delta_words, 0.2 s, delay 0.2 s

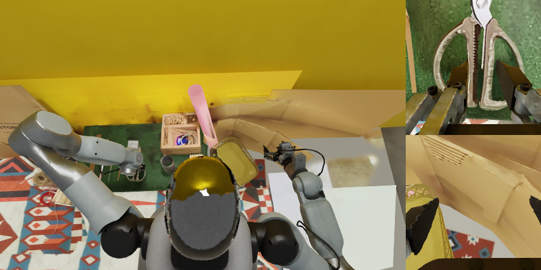R 354 1085 407, -19 60 78, 97 -1 24, 92. L -311 1209 305, -14 99 9, 99 14 -1, 29. Camera 1232, 2 92 38, 100 -2 0

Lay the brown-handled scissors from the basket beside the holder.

L down 5 tipaway 0 open 16
